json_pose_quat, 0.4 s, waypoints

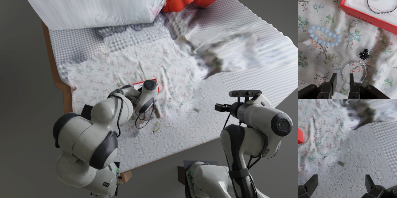R 346 -352 393, 47 0 -88, 4 -100 2, 88. L 415 49 79, -4 3 -100, 61 -79 -5, 27. Camera 75 49 1190, 35 -1 -94, 2 -100 2
{"right": {"position": [0.346, -0.352, 0.393], "rotation": [0.004, 0.970, 0.020, 0.240], "gripper": 0.088}, "left": {"position": [0.415, 0.049, 0.079], "rotation": [0.020, -0.945, -0.325, 0.016], "gripper": 0.027}}

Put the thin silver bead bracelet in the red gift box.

{"left": {"position": [0.401, 0.047, 0.079], "rotation": [0.017, -0.945, -0.326, 0.008]}}
